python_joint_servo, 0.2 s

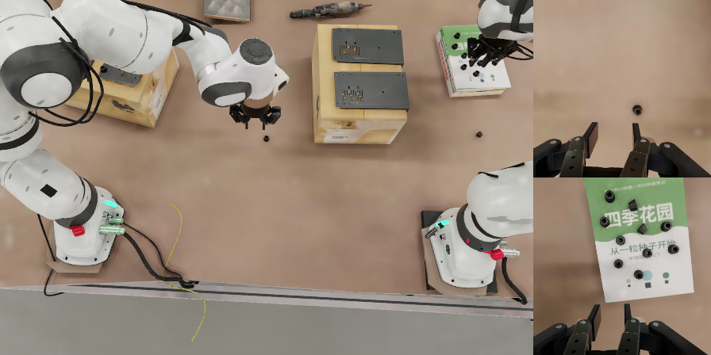R joints -1 0 -5 -139 1 138 -4, 475 -566 154, -1 0 -100, -1 -100 0, 32. L joints -35 17 -25 -131 13 145 -69, 265 71 96, 0 1 -100, 2 -100 -1, 45. Camera -278 22 1205, 33 1 -94, 5 -100 1
right.servo_j([-0.009, 0.000, -0.082, -2.433, 0.011, 2.417, -0.061])
right.gripper.move(0.032)
left.servo_j([-0.607, 0.302, -0.437, -2.282, 0.226, 2.525, -1.211])
left.gripper.move(0.045)

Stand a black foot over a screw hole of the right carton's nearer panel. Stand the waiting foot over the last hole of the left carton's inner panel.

right.servo_j([-0.040, 0.121, -0.103, -2.365, 0.026, 2.478, -0.160])
right.gripper.move(0.033)
left.servo_j([-0.659, 0.416, -0.398, -2.220, 0.296, 2.580, -1.275])
left.gripper.move(0.044)
